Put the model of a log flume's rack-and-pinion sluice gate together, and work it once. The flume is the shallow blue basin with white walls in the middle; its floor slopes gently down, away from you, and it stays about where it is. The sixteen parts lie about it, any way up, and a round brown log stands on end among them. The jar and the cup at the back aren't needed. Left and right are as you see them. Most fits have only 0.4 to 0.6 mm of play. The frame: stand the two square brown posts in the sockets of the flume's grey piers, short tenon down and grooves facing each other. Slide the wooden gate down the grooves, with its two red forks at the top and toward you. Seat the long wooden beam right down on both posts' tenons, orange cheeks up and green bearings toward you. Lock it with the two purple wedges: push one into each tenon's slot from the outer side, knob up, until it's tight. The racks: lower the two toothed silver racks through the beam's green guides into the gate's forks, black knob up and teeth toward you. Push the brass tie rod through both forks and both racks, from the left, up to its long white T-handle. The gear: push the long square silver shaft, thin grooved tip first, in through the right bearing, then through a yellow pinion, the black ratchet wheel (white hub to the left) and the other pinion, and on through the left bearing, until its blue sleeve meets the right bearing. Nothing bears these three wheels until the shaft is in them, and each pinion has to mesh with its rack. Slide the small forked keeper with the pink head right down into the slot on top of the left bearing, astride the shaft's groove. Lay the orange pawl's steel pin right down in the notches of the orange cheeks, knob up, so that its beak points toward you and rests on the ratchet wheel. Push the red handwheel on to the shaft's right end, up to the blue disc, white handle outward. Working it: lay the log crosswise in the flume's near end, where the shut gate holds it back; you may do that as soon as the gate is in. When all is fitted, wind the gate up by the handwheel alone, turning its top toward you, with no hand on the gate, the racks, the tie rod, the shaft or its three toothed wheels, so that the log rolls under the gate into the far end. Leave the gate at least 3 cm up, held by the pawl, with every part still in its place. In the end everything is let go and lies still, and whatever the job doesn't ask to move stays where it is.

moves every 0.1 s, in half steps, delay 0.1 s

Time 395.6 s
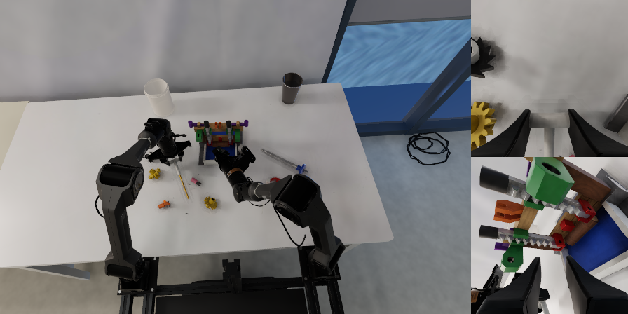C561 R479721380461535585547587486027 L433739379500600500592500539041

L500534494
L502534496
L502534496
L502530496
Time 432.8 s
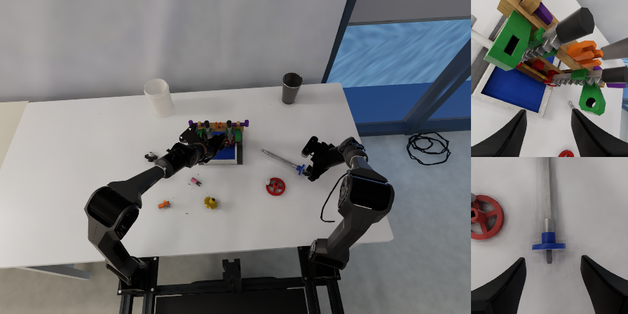C561 R563733367467592522557501582062 L479713379536574557574441531051

R492502497
R496502498
hold
hold
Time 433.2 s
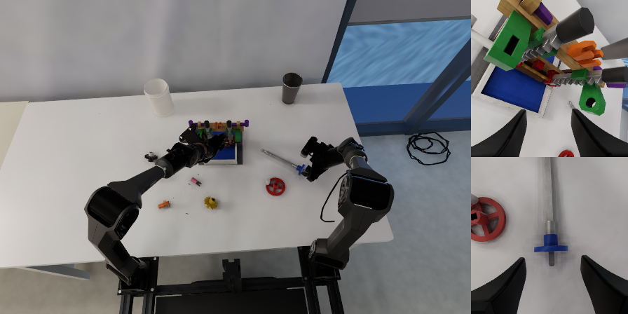C561 R562733367466591522557502582062 L479713379536574557574441531051

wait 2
R494516502
R488532505
R483544507
R482546513
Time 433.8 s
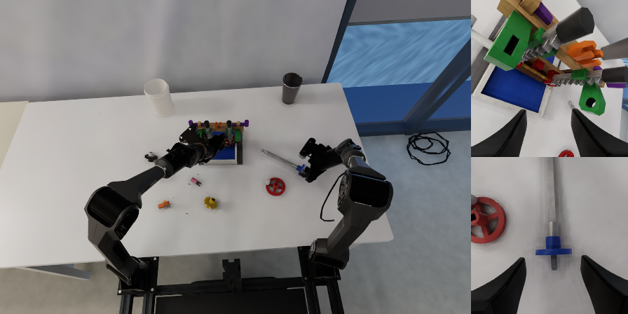C561 R560736367465591521557503582062 L479713379536574557574441531051

R484538512
R488532511
R493518507
R497508503
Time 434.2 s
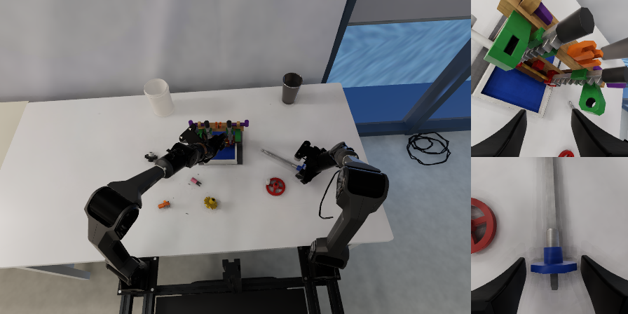C561 R558743369465591522557502582062 L479713379536574557574441531051

hold
hold
hold
hold
R500500500500500500460
